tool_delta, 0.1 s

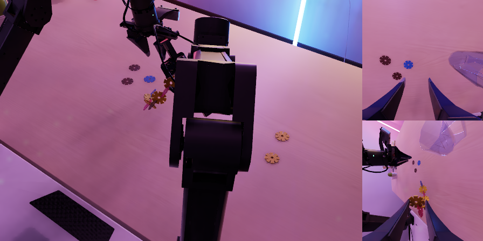R -19 548 749, -36 62 70, 50 76 -41, 32. L -71 617 965, 17 99 4, 81 -12 -57, 45. Camera 707, 0 66 75, 100 0 0

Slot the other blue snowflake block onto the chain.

R500500500500500500469 L498472531514485497501
